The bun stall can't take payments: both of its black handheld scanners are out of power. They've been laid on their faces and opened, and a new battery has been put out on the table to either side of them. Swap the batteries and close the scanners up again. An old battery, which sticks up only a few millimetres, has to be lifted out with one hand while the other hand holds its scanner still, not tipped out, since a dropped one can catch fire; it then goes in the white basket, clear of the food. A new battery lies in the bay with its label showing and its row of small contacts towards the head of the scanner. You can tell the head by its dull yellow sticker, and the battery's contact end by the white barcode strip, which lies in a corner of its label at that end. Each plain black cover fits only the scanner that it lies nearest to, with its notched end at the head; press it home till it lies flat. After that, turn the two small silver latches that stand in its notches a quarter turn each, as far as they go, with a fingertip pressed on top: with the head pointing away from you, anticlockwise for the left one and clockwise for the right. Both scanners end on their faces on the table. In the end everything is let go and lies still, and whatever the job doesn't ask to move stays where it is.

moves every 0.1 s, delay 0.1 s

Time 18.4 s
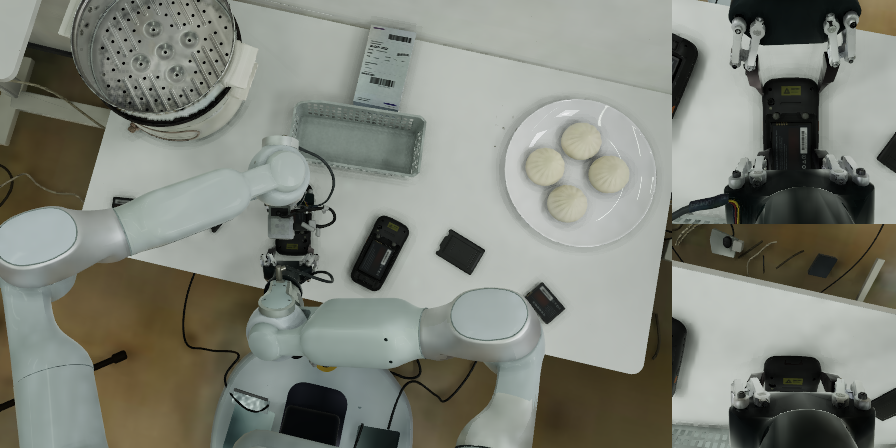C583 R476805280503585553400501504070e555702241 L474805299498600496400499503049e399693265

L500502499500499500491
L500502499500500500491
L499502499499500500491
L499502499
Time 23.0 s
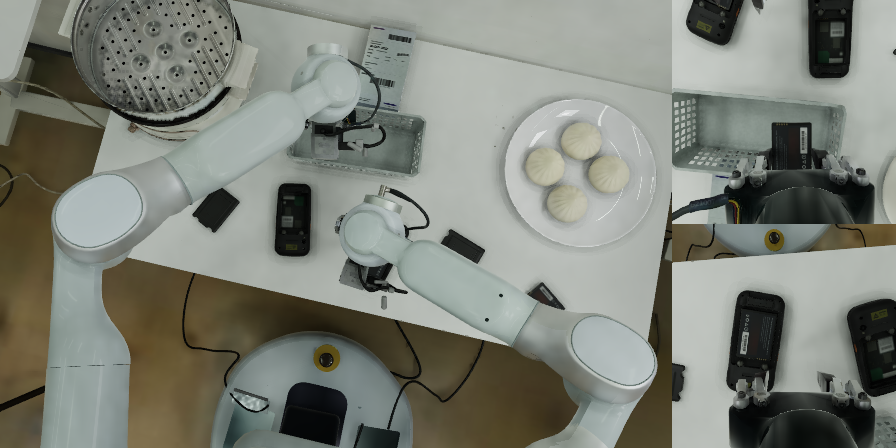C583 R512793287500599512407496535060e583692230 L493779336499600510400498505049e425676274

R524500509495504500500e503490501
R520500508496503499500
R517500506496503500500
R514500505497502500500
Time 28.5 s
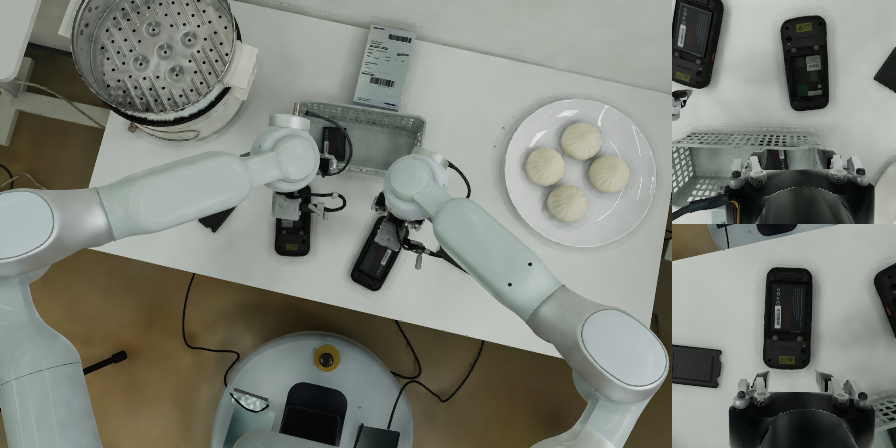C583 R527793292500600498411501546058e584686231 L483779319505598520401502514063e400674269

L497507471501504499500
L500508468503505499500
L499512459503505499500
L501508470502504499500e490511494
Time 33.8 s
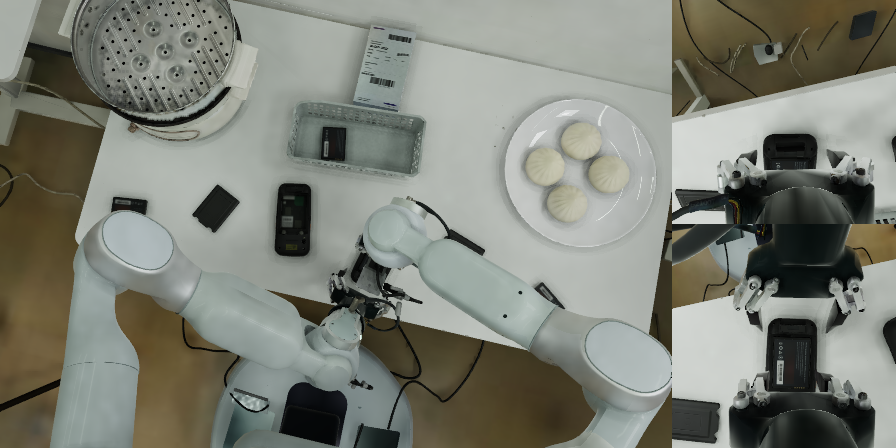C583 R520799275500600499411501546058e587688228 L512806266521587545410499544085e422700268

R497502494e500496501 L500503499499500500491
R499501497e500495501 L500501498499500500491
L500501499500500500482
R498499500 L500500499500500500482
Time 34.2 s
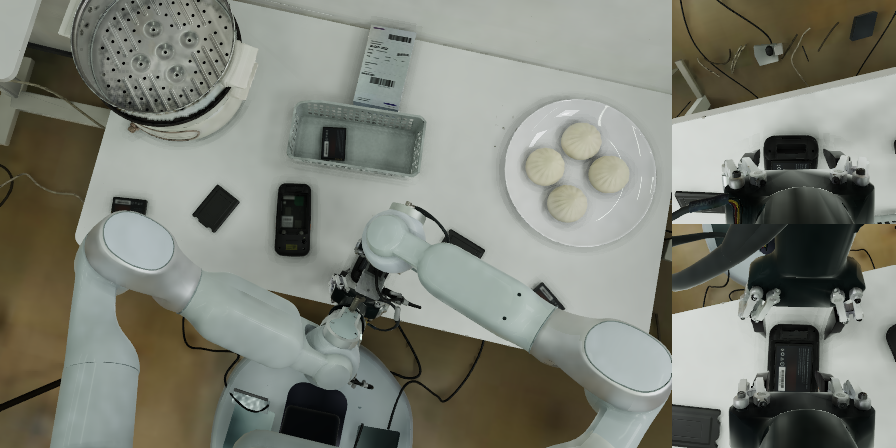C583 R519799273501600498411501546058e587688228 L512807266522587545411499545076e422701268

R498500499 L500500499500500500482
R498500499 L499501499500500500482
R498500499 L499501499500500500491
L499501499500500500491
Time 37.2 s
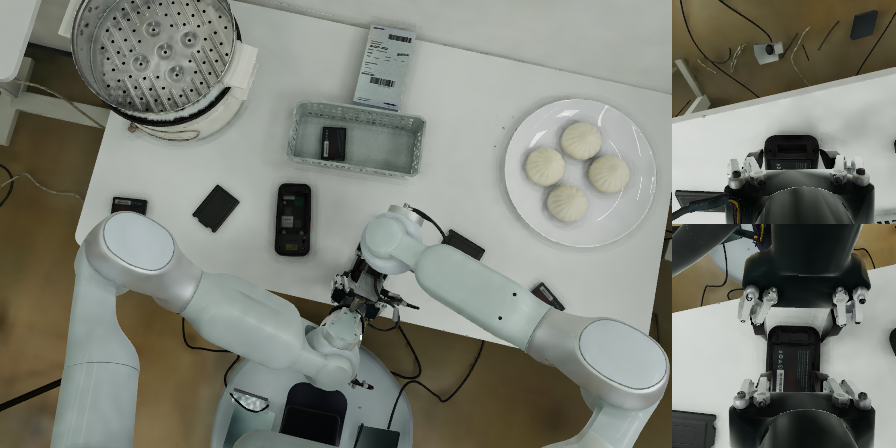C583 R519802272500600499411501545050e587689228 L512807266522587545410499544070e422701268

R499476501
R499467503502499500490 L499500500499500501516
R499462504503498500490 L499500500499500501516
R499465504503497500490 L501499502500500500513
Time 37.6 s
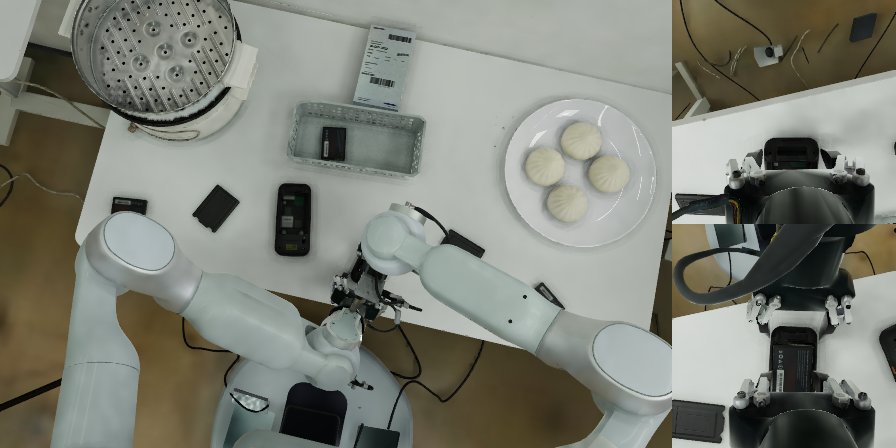C583 R519795272501600498411501545050e589685228 L512807266521587544411499545072e422701268

R500467510504497500490 L502498503
R500465515504497500490 L501498502e496503498
R500463518504497499490e500471505 L501498501e496504498
R500473527504496499490e494474509 L498490497
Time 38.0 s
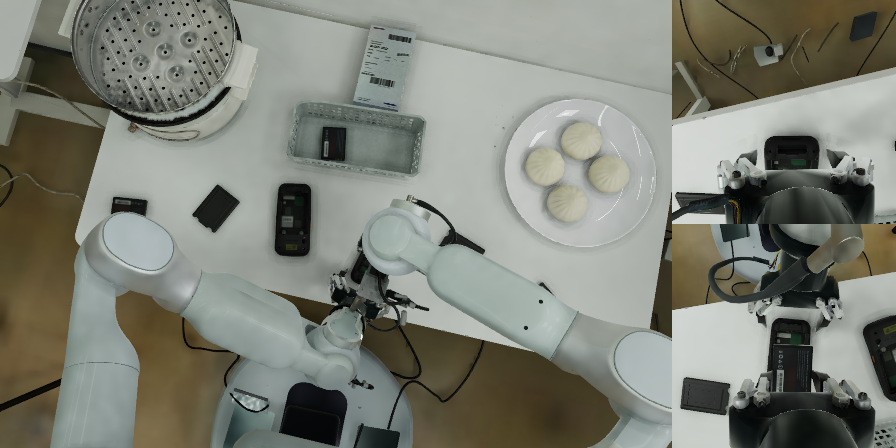C583 R519780275501600503409500541050e591678227 L512807266521587544411499545085e422701268

R500483536505495499490 L497481495
R501489539504497499490 L498476495
R501494539504497498490 L488476500498501501500
R499496541504497499490 L478476504496502502500
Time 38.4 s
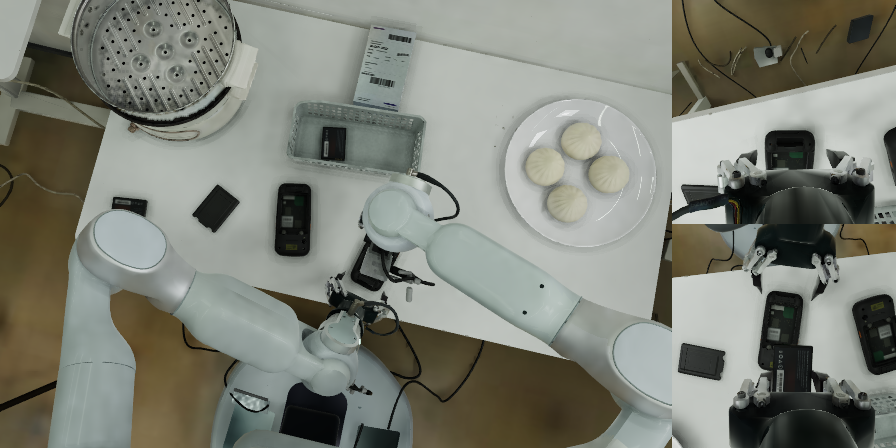C583 R520774287503600508407499536050e588672231 L510801264520588543411499545085e419699268

R498498540504496499490 L473475509496502503500
R499498526503498499490e488494509 L486483505498502501500
R498499524502498499490e488494509 L484491509498502501500
R500500530503497499490 L473497511496503502500
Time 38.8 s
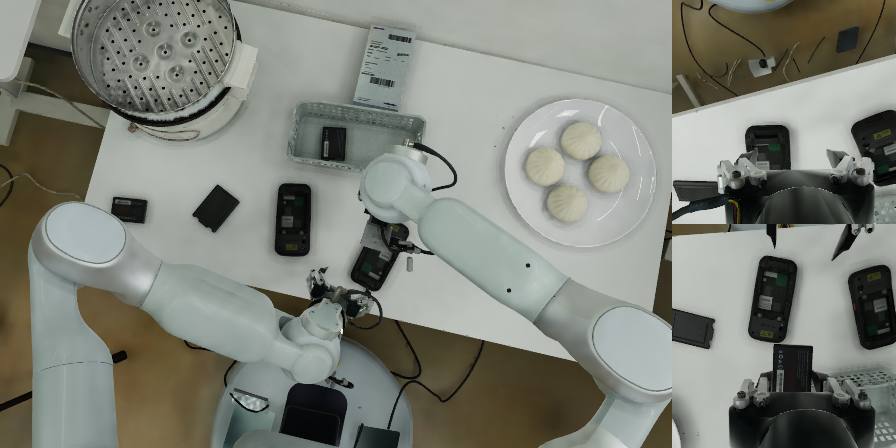C583 R520774300503599512405499532050e582671235 L501794266519591538412498547085e409690269

R501499538504497499490 L465497518496502503500
R500499525 L476497512497501502500
R499500525502498499490 L477497512497501502494
R499501531503497499490 L471498512496502503494
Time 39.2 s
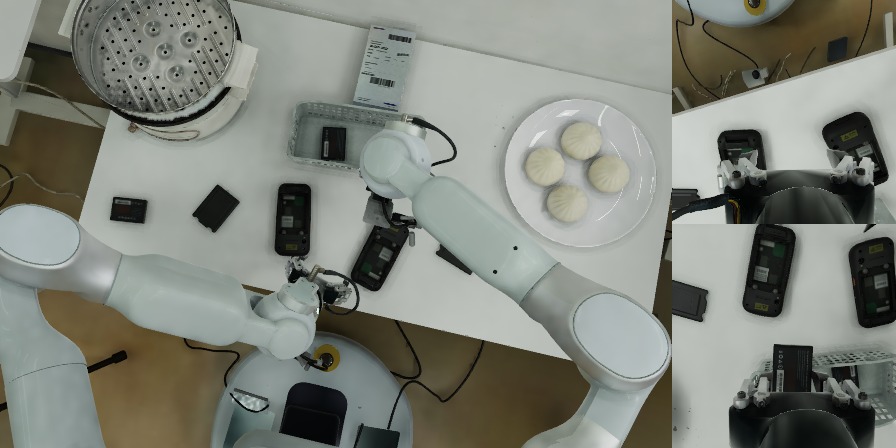C583 R521774311504599516404499529050e577671239 L491794270517593532413499550084e398684267

R500501537503497498490 L464497518496502504495
R499500525502498499490 L477498513498502502500
R498500520502498499490 L476498514498501502495
R499500522502498499490 L470498513496502503495
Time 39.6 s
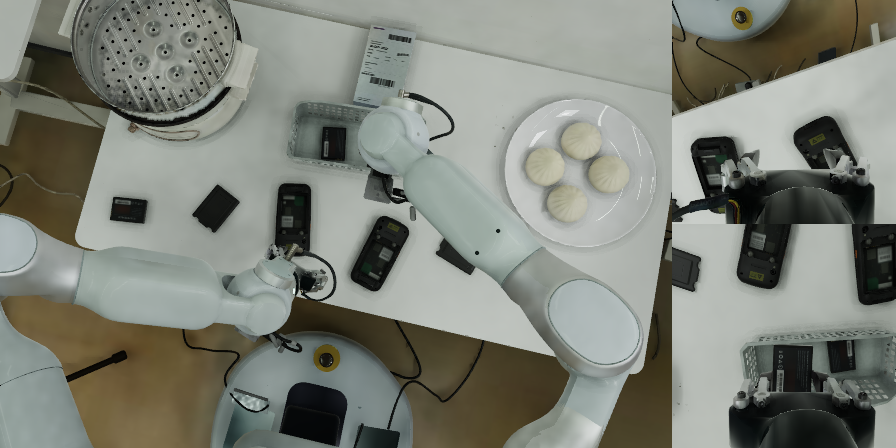C583 R521775322505598520403500525050e571672242 L480793275515595527415498553079e388678264

R500500526502498499490 L464497519496501504500
R499500518 L476498514497501502500
R499500507 L476498514497501502495e481496488
R498500501 L470498514496502503495e479495486
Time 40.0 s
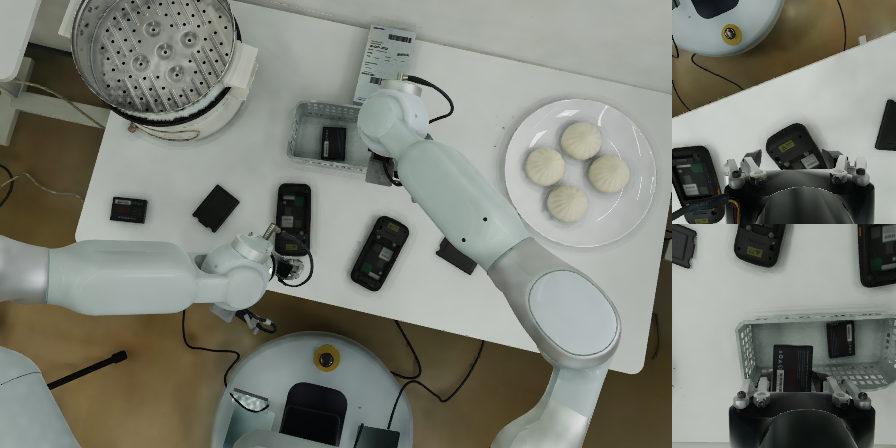C583 R522775330506597522403500523050e566673244 L469793279512597520416499555074e380674259

R498499501 L465498519496502503500
R498499501 L476498515498501502500
L474498515498501502500
L471498513496503502500
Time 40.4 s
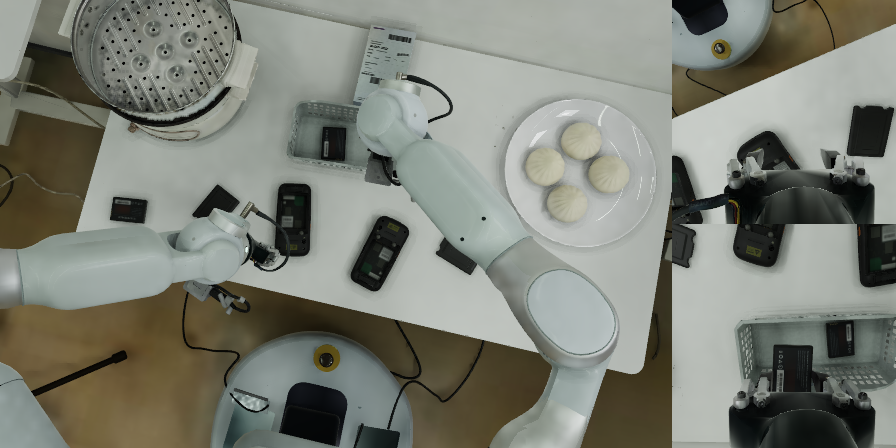C583 R521775330506597522403500523050e566673244 L458793283509599514418499557070e374671255

L467498518497501503500e493483494
L474498515498501503500e499482499
L478498512498501503500
L482499510498501502500
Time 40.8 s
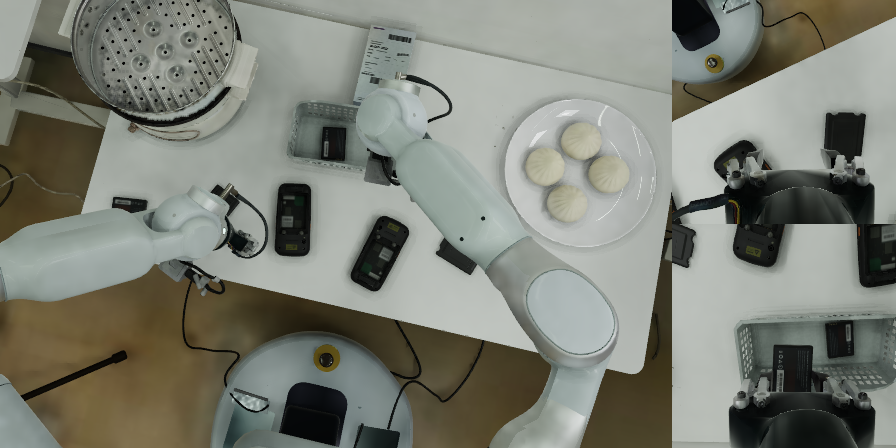C583 R521775330506597522403500523050e566673244 L448792288507599509420500560070e371666253

L484499509
L487499507499500501500e505483503
L489499505e509479506
L489498507500501502500
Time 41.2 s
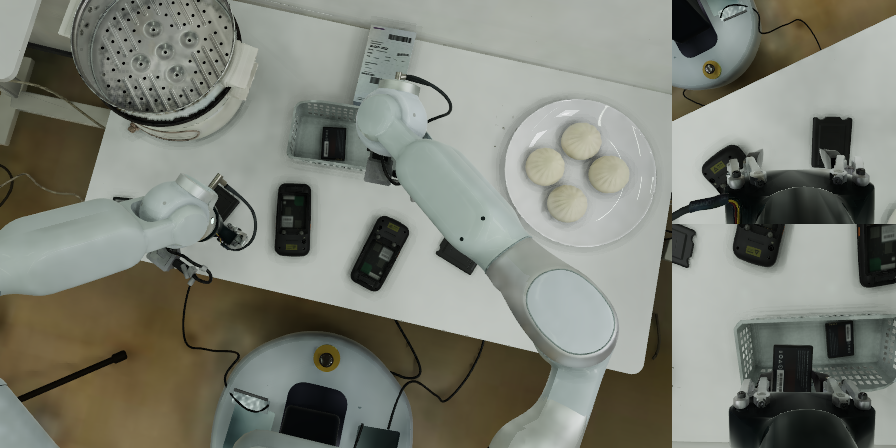C583 R521775330506597522403500523050e566673244 L443792290506600506420501560070e371663253

L489499505
L491499504499501501500
L491500504e510483506
L494500504e511483507
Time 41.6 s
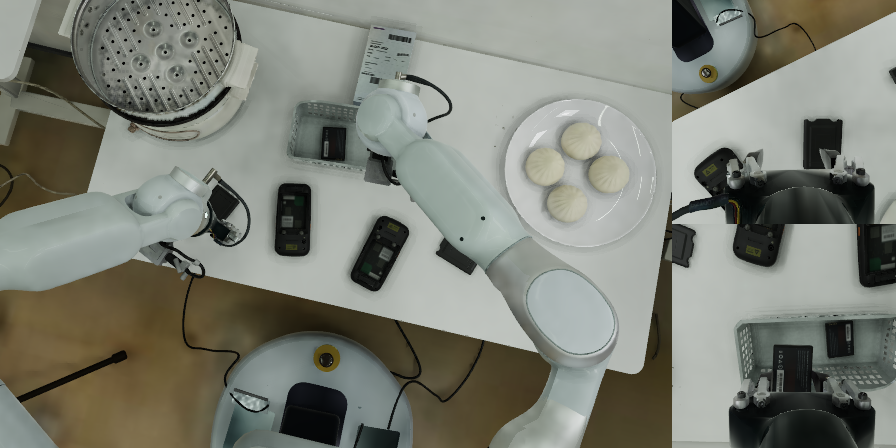C583 R521775330506597522403500523050e566673244 L440792291506600505421502561070e373659253

L494499503
L497499501
hold
hold
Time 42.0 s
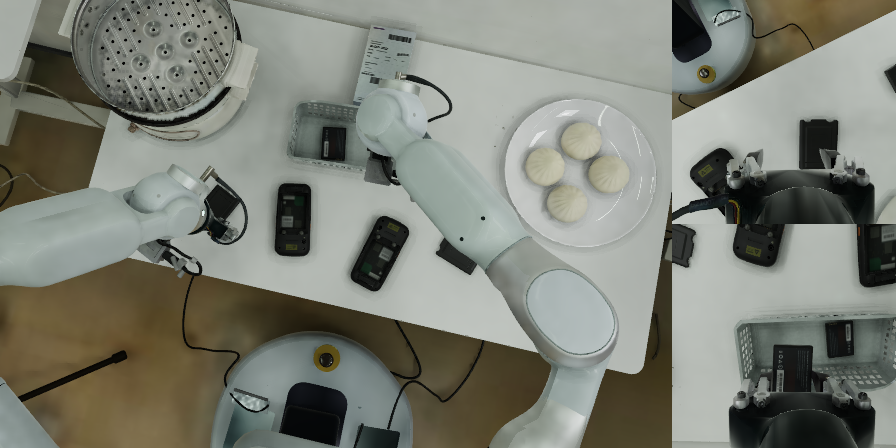C583 R521775330506597522403500523050e566674244 L439792292505600505421501561070e375655255

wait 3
R500514500
R500527500
R501539497 Le513486507
R501542496 Le517482509
R501529497 L497500501
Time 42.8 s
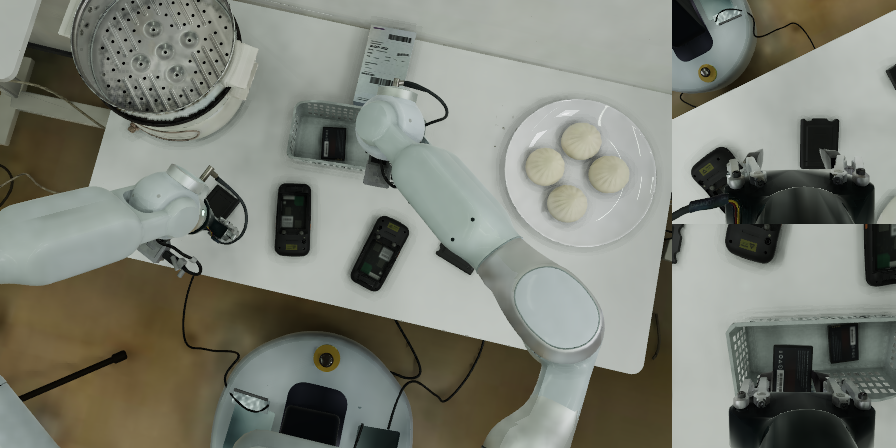C583 R521784331505597522403500523050e564678245 L439791292505600505421501561070e377653256

R501527497
R501530500 Le516486507
R502532497 Le520481509
R501526497 L498499501
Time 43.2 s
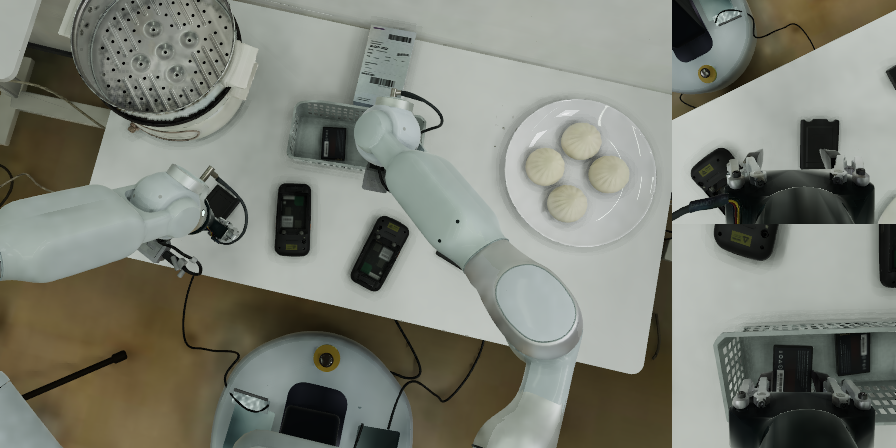C583 R521795331505597522403500523050e560684245 L439792292505600505421501561070e380650257

R501517498
R501514498
R501509499 Le515487506
R501505499 Le514489505
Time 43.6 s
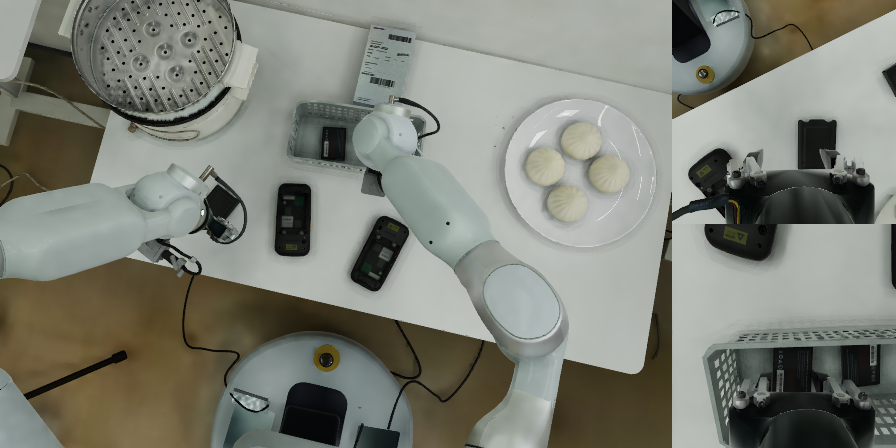C583 R521801330505597522403500523050e558688245 L439792292505600505421501561070e382647258

R501502499500500499514
R502501499500500499514
R501501499500500499512
R501502499
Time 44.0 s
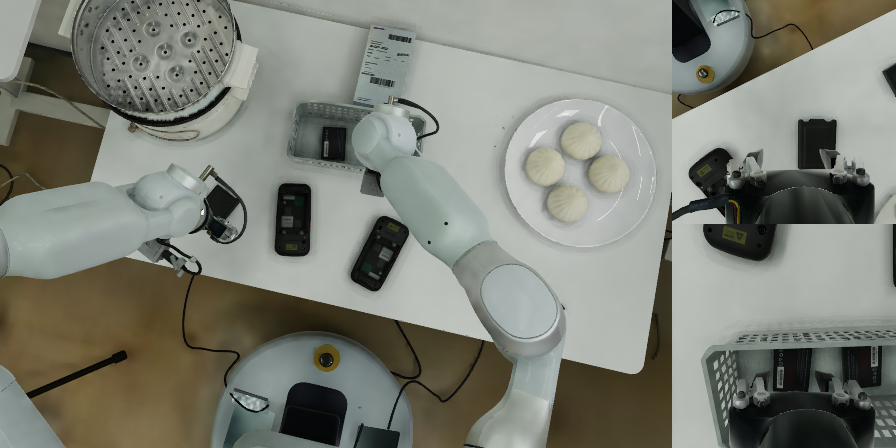C583 R521802330506597522403500523061e557688245 L439792292505600505421501561070e384645259

hold
hold
hold
hold
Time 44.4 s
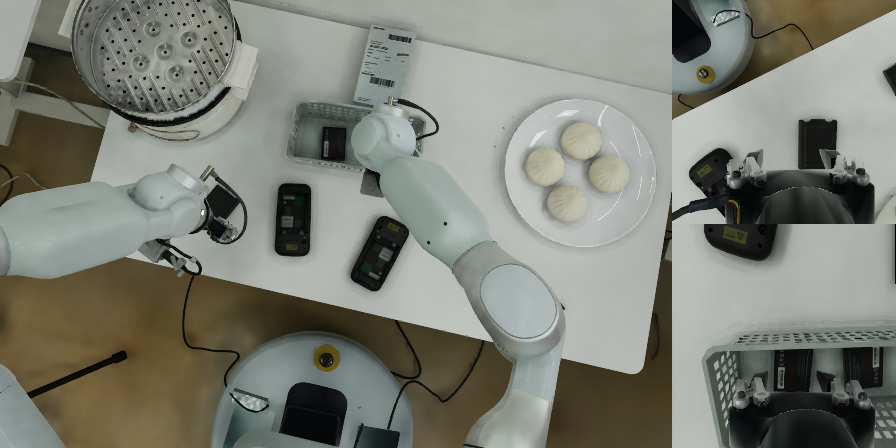C583 R521802330506597522403501523063e558688245 L439792292505600505421501561070e385644259

hold
R500487500
R500474500
R501463503e517484498
R502460504e517484497 Le512491504
R500460502 Le515489505
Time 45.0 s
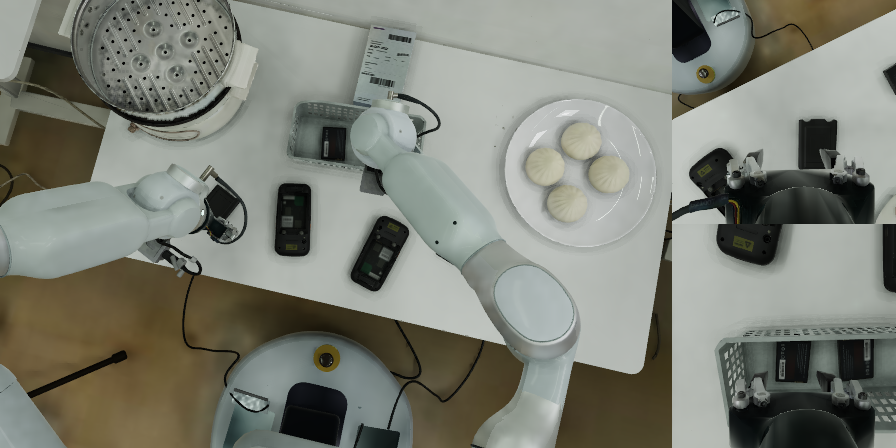C583 R521793329507597521403502523063e561684245 L439792292505600505421501561070e385644259

R500473502 L498499501
R503473499501498501500
R506469492499496500500
R508462493499496500500 Le513492504
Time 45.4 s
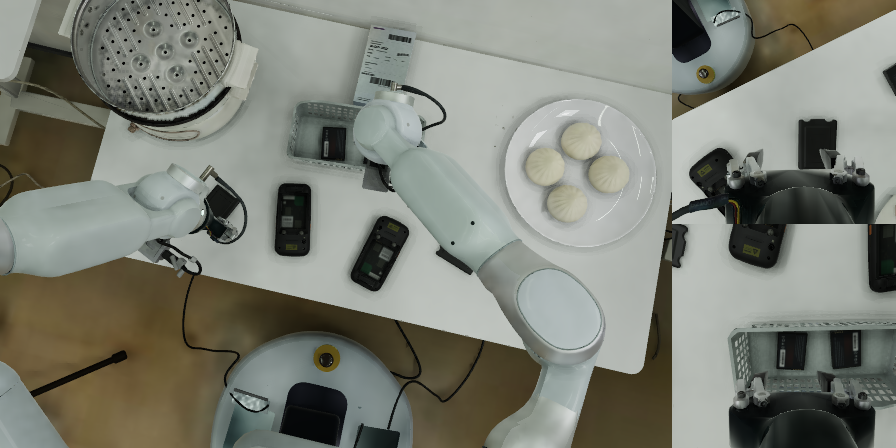C583 R521782328506598521402502521063e566678243 L439791292505600505421501561070e388642260

R513476486500495500500 L494501501499504501500e512491503
R518491475500493500500 L486501503500508501500
R523501467498492500500 L482501505501508500500
R517501479498496500500 L488500503500504500500
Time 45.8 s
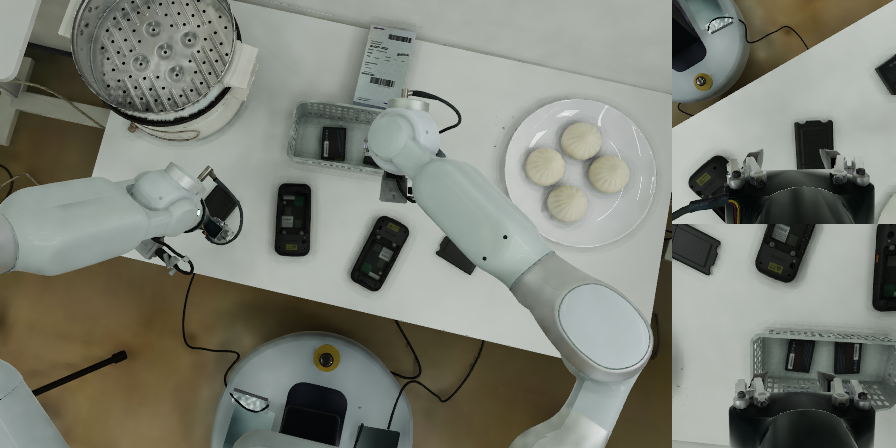C583 R526774321505598521401502512063e575672240 L436792292505600504426501567070e390640260

R517501480499496500500e518486489 L489500503500505500500e509491501
R517502474499493500500e521484486 L488500504500508500500e510490502
R525503469499492498500 L482501505500508501500
R518501479499496499500 L488500505501505501500
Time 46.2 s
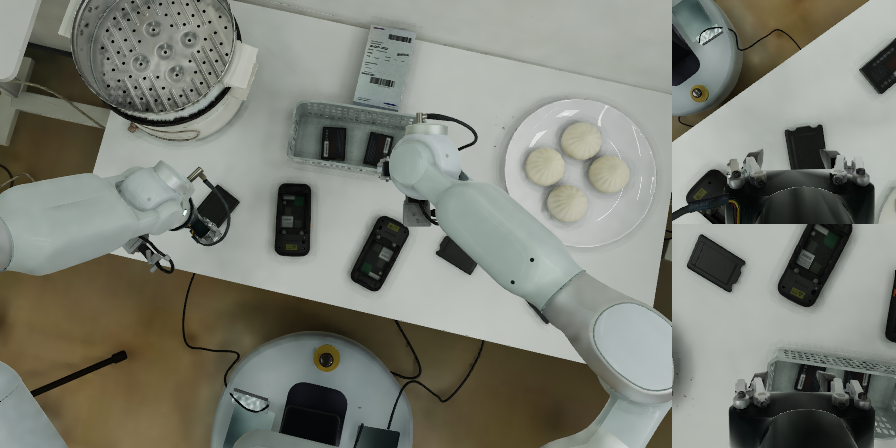C583 R532776311503598520400503503063e584668234 L432792293505600503433501574070e390638260

R515502478498496500500 L488500504501505500500
R517502474499493500500e518486484 L487500503500508500500
R523504468498492500500e521482480 L483501503500508500500e503495500
R518501479499496499500 L489500504500505500500
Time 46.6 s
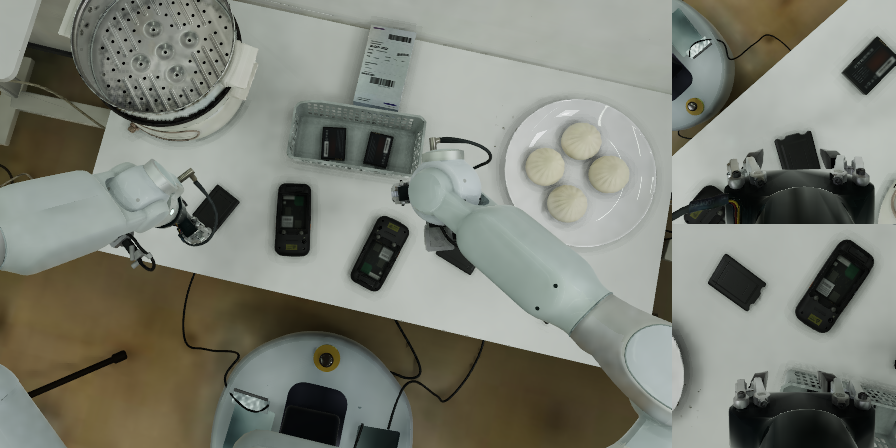C583 R538777301502598518400503494063e591666228 L427793294505600503440500580070e390637259

R519502481499496499500 L487500503500505501500
R521504477499493500500 L486500504501508500500
R527507470498493500500e517485479 L483500504500508500500
R519504480499497500500e507480489 L488500503500505500500
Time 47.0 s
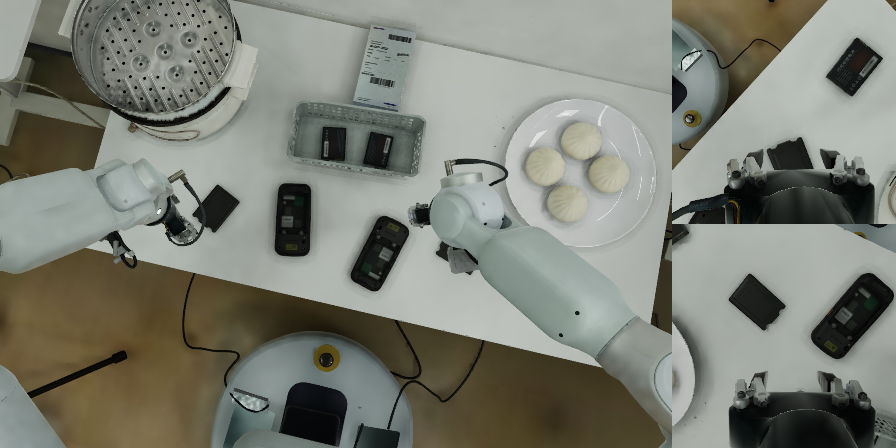C583 R545779293501599517401503485063e597663222 L422793295505600503449500586070e390636259

R522504485499496499500 L489500505501505500500
R526506484499493499500 L487500503500508500500
R533510478498493500500 L482500503500508501500
R522506485499496500500e505485491 L488499503500505500500
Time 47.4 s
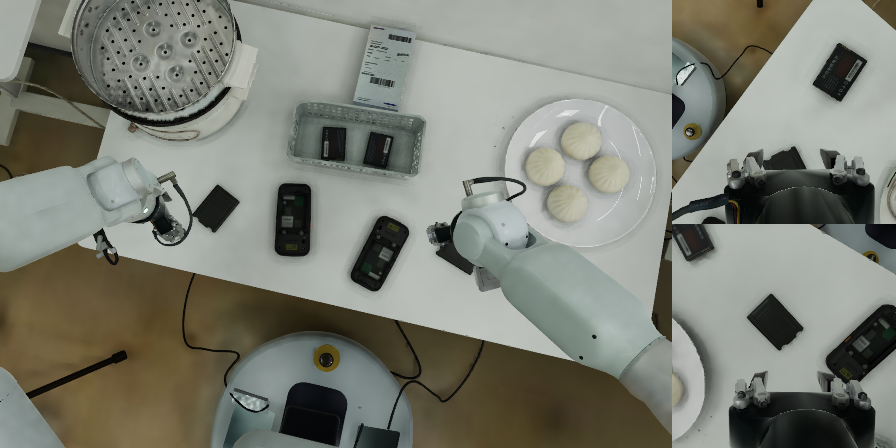C583 R554782286500599515403504476063e601658217 L417794296505600503457500590070e390636259

R523507485499497500500e502481493 L489499503500505500500
R527506484499493499500 L486500504500508500500
R533509480498493499500 L483500504500509500500e492502496
R522506485498496500500 L487500503500505500500e490503496
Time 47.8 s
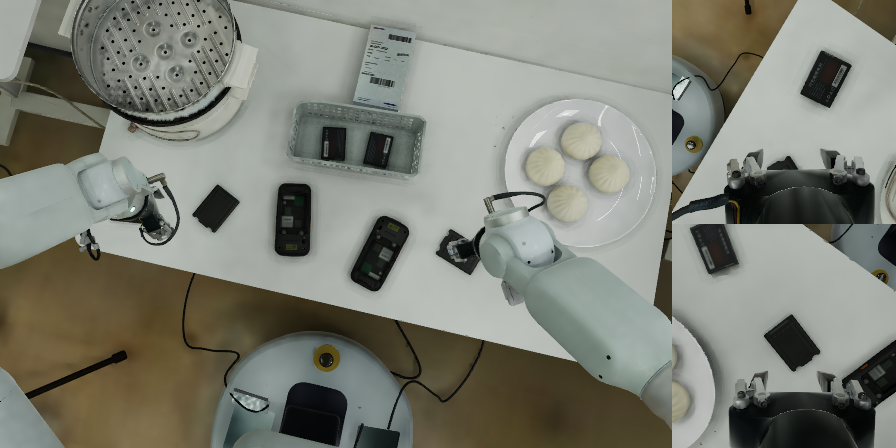C583 R564785280499599514406504468063e603654212 L412794297505600502467500594070e389636258

R522506485499496500500e500485495 L490500503500505500500
R526507484499494500500e499481495 L489500503500508500500
R535509479498493499500 L483501502500509500500
R523505488500496500500 L487501501500505500500e492504496
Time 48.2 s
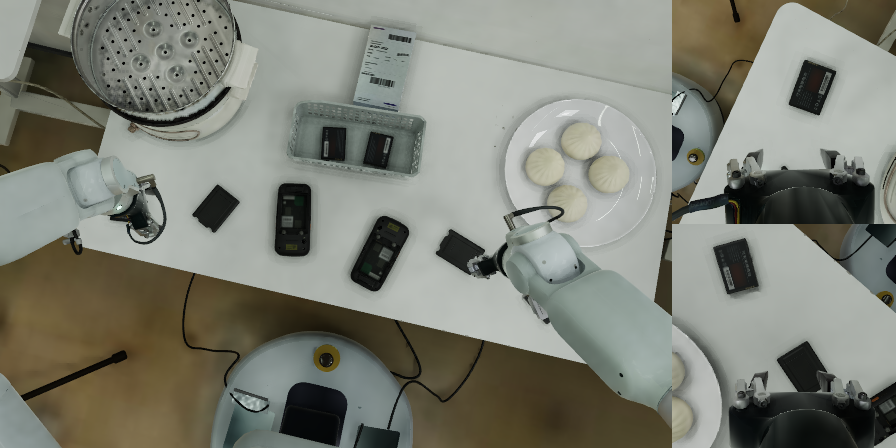C583 R573788273498599512409503459063e605650209 L408794298506600503476499597070e386637257

R524506487500497500500e499488497 L487502501499505500500e490505496
R526508484499494500500e497485499 L489502502499508500500
R535509479498492498500 L485503503500509500500
R523505488499496499500 L488502500500505500500
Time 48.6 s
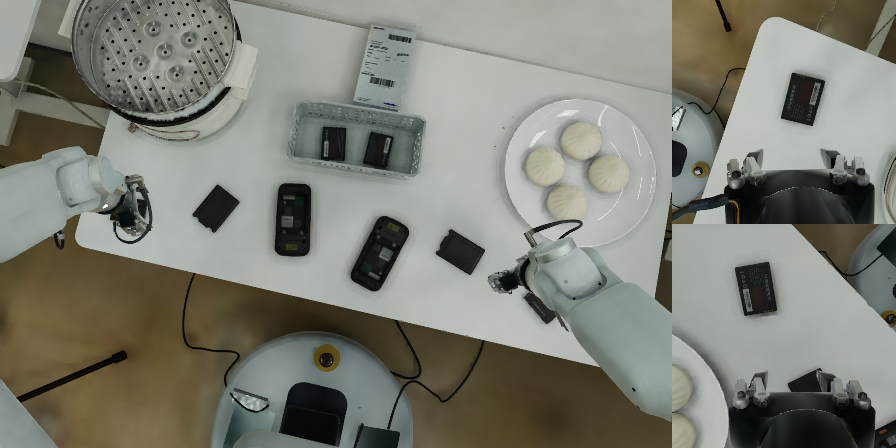C583 R582792267497599511413502451063e605647207 L403795299506600502486499599070e384639256

R523506487499497500500 L487504500499505501500e492506497
R525507486500494501500e500495497 L488505501499508500500e492508498
R530509482499495500500e500495497 L489506502500507499500
R525506485499496499500 L490505501500506500500
